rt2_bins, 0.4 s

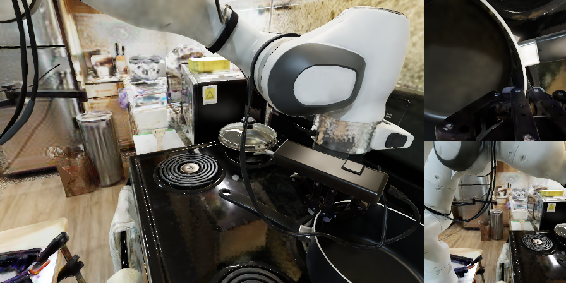R 662 -154 148, 0 1 -100, -41 91 1, 4. Camera 353 -383 477, 34 83 -44, 93 -38 0

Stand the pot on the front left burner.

0 128 128 149 128 128 128 254
